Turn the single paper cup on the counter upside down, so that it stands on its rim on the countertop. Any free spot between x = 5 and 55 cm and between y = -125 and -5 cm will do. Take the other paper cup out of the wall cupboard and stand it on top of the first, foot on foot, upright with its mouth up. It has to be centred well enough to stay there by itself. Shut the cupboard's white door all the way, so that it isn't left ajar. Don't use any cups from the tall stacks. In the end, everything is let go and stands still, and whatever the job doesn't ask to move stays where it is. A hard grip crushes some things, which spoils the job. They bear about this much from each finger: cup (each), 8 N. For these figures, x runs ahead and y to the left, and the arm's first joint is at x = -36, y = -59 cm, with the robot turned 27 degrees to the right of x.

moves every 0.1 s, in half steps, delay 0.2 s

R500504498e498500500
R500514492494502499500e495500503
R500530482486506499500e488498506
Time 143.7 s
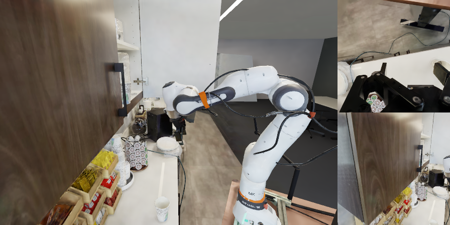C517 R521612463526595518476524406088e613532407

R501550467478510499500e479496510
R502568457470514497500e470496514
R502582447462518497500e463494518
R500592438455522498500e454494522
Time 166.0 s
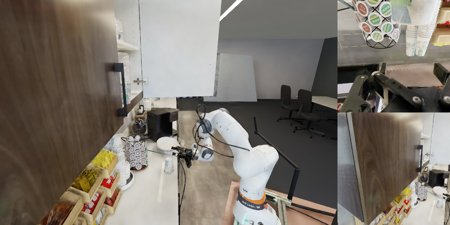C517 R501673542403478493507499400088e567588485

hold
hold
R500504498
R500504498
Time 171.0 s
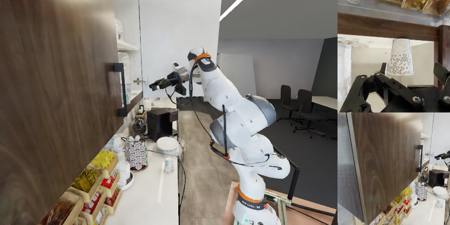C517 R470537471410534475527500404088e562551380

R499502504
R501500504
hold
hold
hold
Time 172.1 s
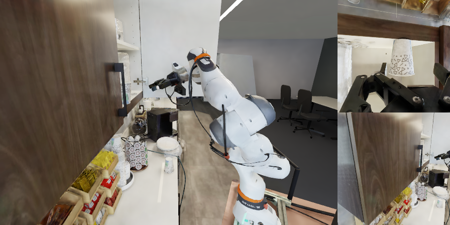C517 R469538471410535475527500404088e561551380

R423494478
R438492484497504505500
R432498482
R428500483
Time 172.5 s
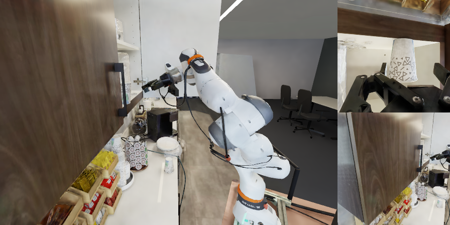C517 R459539468410536474528501404088e560552380

R442502487
R441508488
R447512490
R448512492
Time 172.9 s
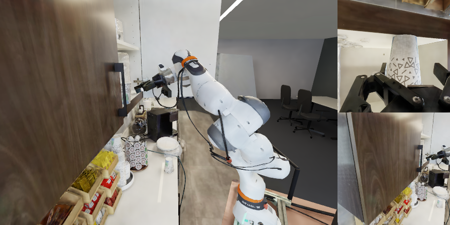C517 R448540464410535473528500404088e558553380

R462510495
R466510496
R469508499
R469508499
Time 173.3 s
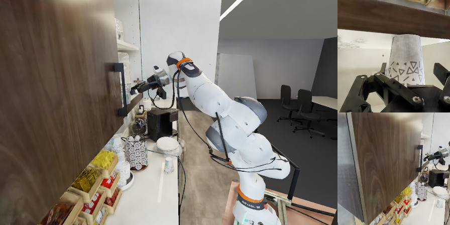C517 R443541463410534473529500404088e557554380

R471510500
R473510500
R475510500
R477508501
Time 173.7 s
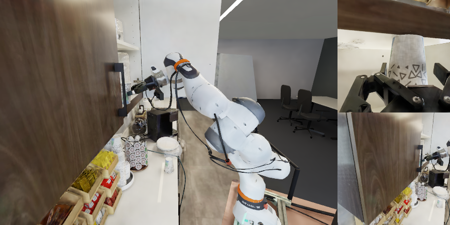C517 R439542462410534473529500404088e556555381

R477508501
R483506502
R489506504
R493504504
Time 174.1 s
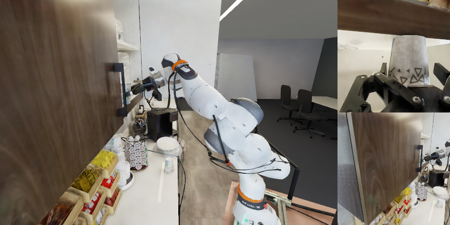C517 R436543461410534473529500404088e555555381

R492504506
R492504506
R492504506
R495504505
R497506503
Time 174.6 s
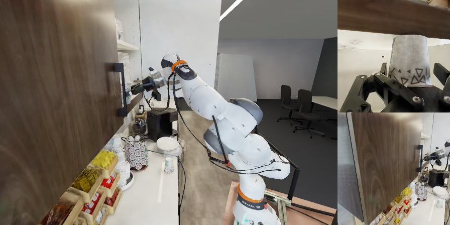C517 R436543461410534474528500404088e555556381

R500504502
hold
R504502501
R506500499
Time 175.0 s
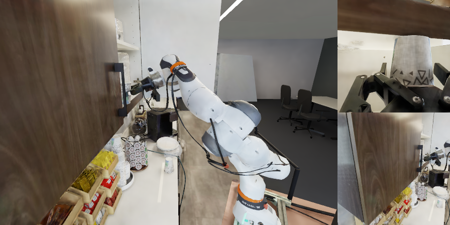C517 R435544462409534475526500404088e553558380

R504498499
R505498497
R503496497
R503496497
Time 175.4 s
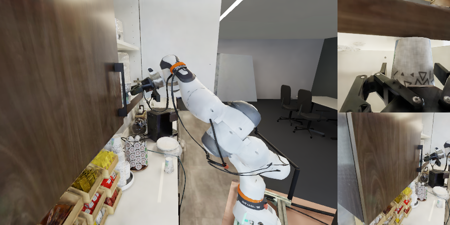C517 R435544462409534476526500403088e553558380

R503498497
R503498495
R501500494
R501500496
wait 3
R502500500500498500487
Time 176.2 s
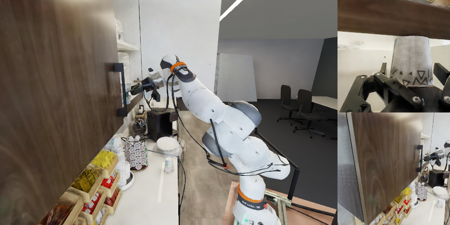C517 R435544462409534476526500403088e553558380

R502500500500498500487
R500500498500498500490
R500500498
hold
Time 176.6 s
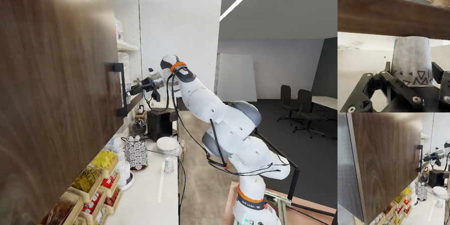C517 R435544462409534476526500403075e553558380

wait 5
R504472499
R506446499
R535442508
R561452518
R575468523
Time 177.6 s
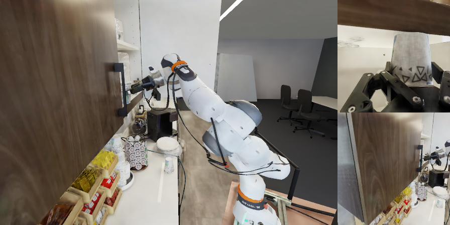C517 R436541461409533475527501404075e554557380

R582482525
R587494522
R588500518
R591500517
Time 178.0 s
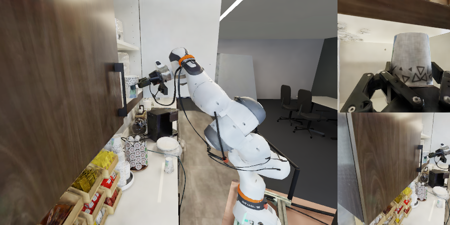C517 R447535466409533475527501404075e557554382

R591500517
R585498515
R561500510
R552500506
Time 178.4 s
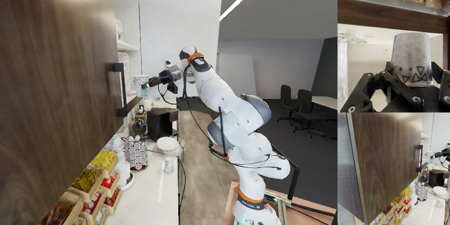C517 R460534469409533475527500404075e560552381

R544500504
R543498502
R538496503
R533496501
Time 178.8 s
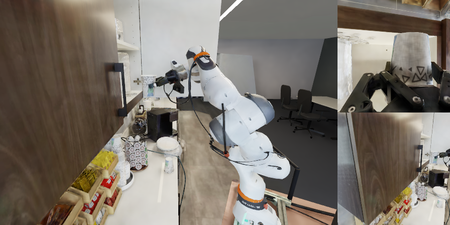C517 R468534472409533474527499404075e561550382

R527498500
R525498500
R523498497
R523496497
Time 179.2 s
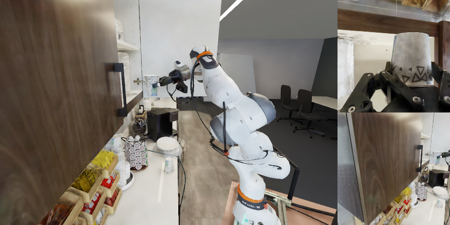C517 R473534473409533474527499404075e562550382

R521496497
R515496495
R512496494
R508496494
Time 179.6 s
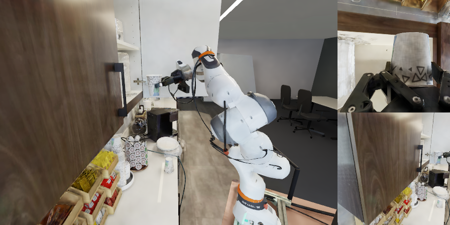C517 R475534474409533474527499404075e563549382

R506496493
R503496495
R503496495
R503496495
R503498497
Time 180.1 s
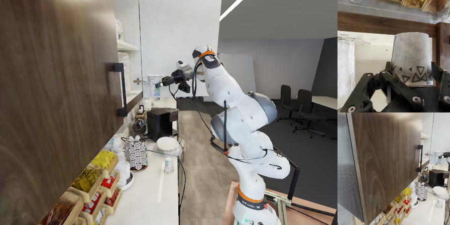C517 R476534474409533474527499404075e563549382

hold
hold
hold
hold
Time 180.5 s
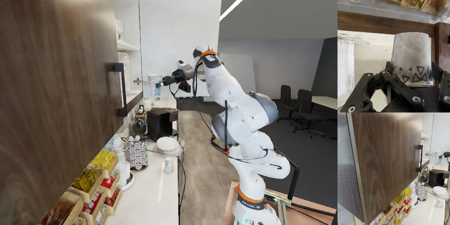C517 R477533473409533474527500404075e563549382

R495506503e492504500
R488522516503502495500e484506509
R479550536506502491500e469510519
R469584565509504488500e453514536
R460616591510504484500e436520555
R457646617513504480500e424524571
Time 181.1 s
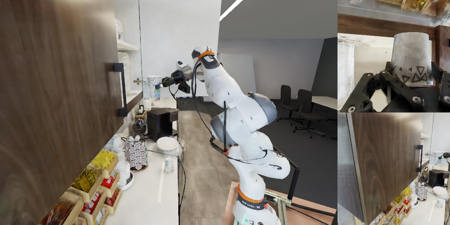C517 R476537474410536475527500404075e562550383

R460672637513504478500e418530588
R467694652512504476500e415534603
R481714662509502478500e417540618
R496730667507502479500e425544630
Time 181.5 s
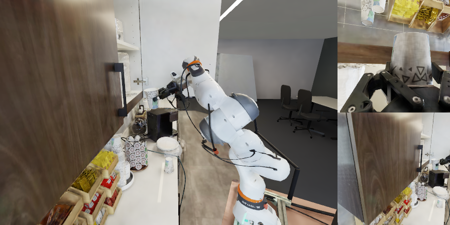C517 R471559489414545476528502404075e552553392

R500664623506502485500e449532597
R511668622505500487500e457534605
R522682620502498490500e467538616
R536716627500498492500e472544637
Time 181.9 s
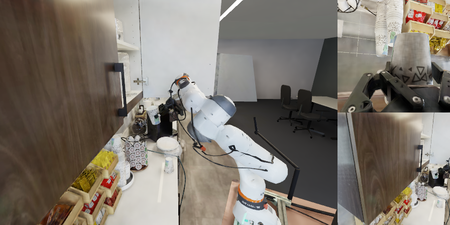C517 R472594511420555476529500404075e541559411

R552740629497496497500e481550656
R565738618495496503500e494552661
R565720601494498509500e511550658
R561694582495498513500e524546647
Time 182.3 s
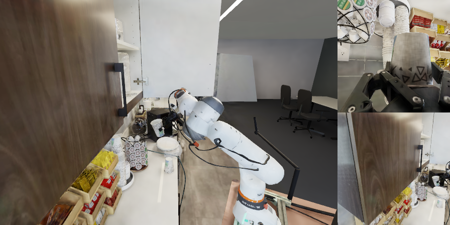C517 R478624525422557473531497405075e538564427

R551668565496500519500e534542635
R539642552497500522500e544538621
R531618544498502524500e549534610
R522594538500504525500e550528596
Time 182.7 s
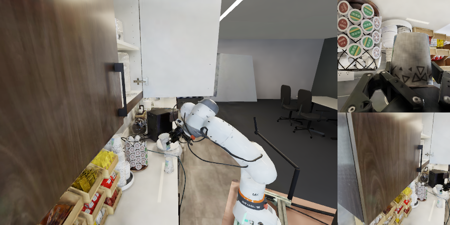C517 R490656535419550469533494406075e540572449

R515574532501504523500e548524579
R508556528502506519500e543520563
R500540525503506515500e534514547
R495526521504504511500e523510532
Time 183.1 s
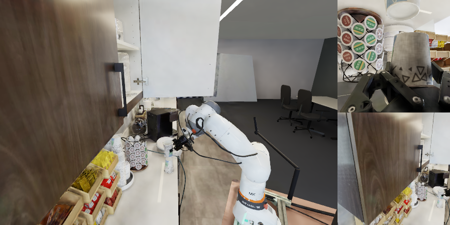C517 R495671539414539468533496406075e547576463

R492516517505504505500e514506518
R491510514
R491510512
R491508512
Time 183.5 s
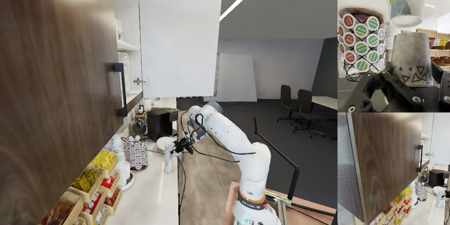C517 R496674540411533469533499406075e550578468

R493510511
R496506509
R498502508
R499498506
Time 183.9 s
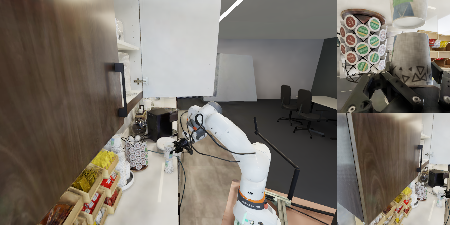C517 R495675541411535470532500405075e550578468

R499496504
R500496502
R498496501
R498496500
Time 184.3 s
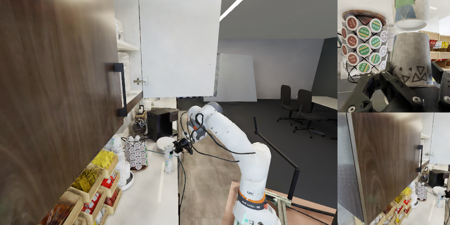C517 R495675541411535470532500405075e551578468

R498496500
hold
hold
R502504500
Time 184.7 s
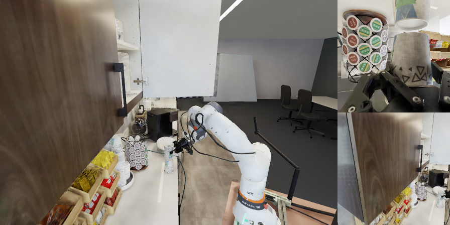C517 R495675542411534471531500405075e551578468

R506510501
R506512501
R506516501
R506520499
R504522499
R504524499
R504526499
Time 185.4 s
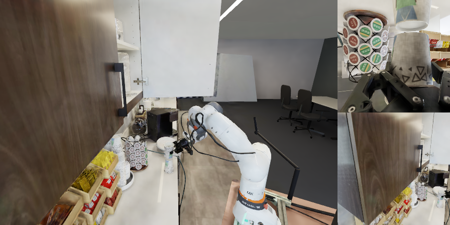C517 R496676542410534471531500405075e551578469

R504526499
R504524501
R504520501
R504518501
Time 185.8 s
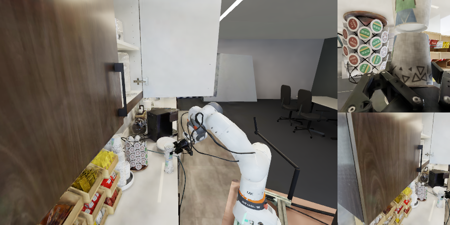C517 R496677542410534471531500405075e551579469

R504516501
R504516501
R504514501
R503512503
R501506502
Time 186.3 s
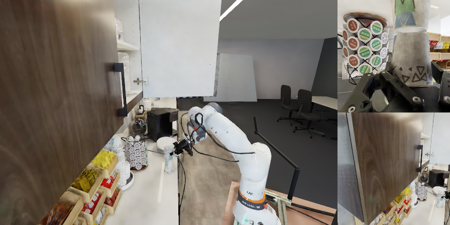C517 R496678541410534471531500405075e551579469

hold
hold
R500496500
R502496499
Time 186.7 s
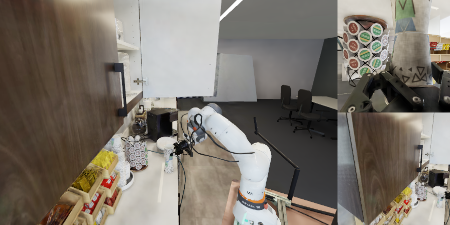C517 R496680542411534471531500405075e551581470

R501498496
R501498496
R501498496
R501498496
R501498496
R501498496
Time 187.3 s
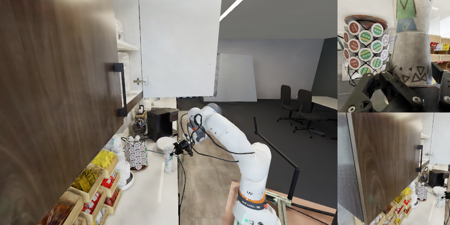C517 R496680542411534471531501405075e551581470

hold
hold
hold
R500500498498500500513
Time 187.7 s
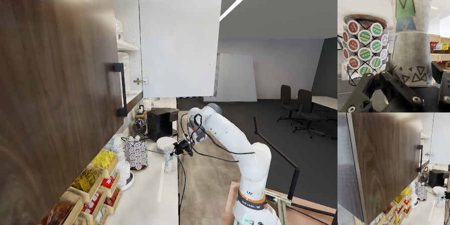C517 R496679542411534471531501405075e551581470

R500500498498500500513
R500500498498500500510
hold
hold
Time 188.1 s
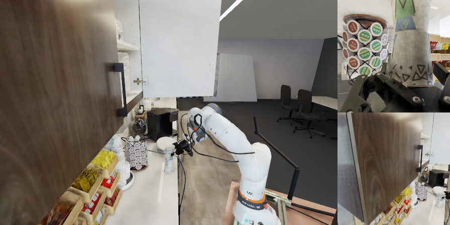C517 R496679542411534471531500405087e551581470

hold
hold
hold
hold
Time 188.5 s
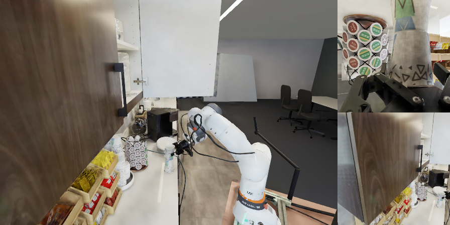C517 R496679542411534471531500405088e551581470

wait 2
R529500509
R557500519
R567500522
R580500527
R585500530
R572502525
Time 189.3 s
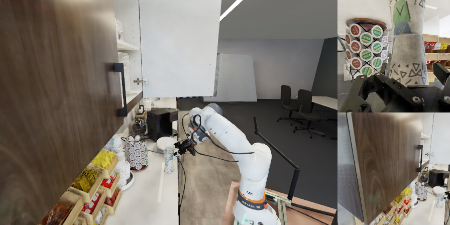C517 R503679544411534471530498405088e552581472

R571492531505498505500
R570482533506498510500
R562478533506498512500
R558446542505504524500
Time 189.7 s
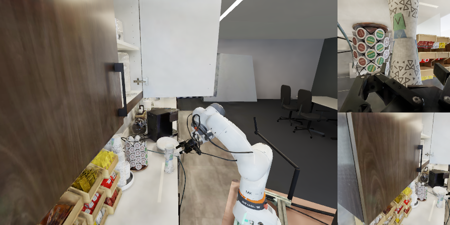C517 R515678548410533472529498404088e557582476

R551416553504510534500
R545390564504514544500
R539374571502518552500
R536364574502522554500
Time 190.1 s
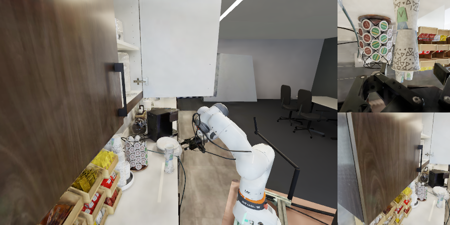C517 R524670553406524475526500403088e564583480

R536356576500522555500
R537352578500524555460
R539350579500522555460
R541352581500522555460
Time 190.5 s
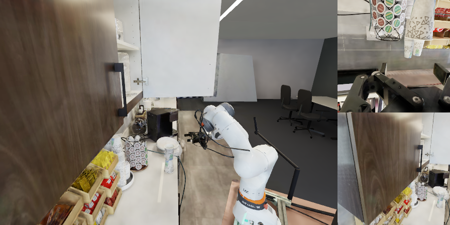C517 R531653563401499484516505401086e573582485

R545354582498522553460
R548356585498522553460
R552358586498522553460
R554358586498522553460
